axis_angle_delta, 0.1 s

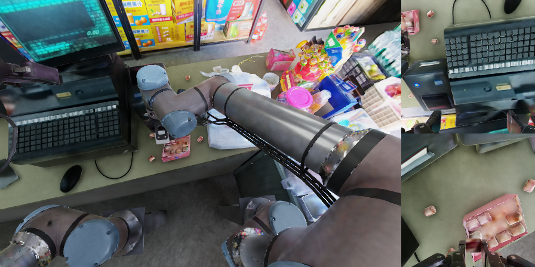R 338 97 133, -13 6 -99, -42 -91 0, 23. L 376 343 438, 51 0 -86, 0 100 1, 87. Camera 74 1 766, 39 -8 -92, -9 -99 5

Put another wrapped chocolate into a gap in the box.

right position: -2.5 0.2 -0.2; rotation: 0.01 0.00 1.00 24.9; gripper: 0.0
